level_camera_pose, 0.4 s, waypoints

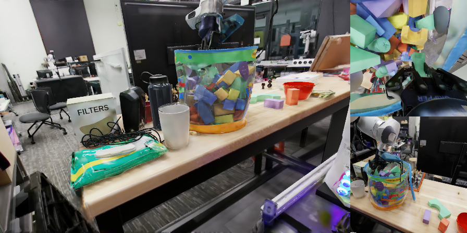R 106 34 622, -18 90 -40, 27 -34 -90, 34. Camera 269, -3 33 94, 100 8 0
R527508406482590460527466410034

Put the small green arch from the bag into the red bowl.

R527492411484591463527468409000
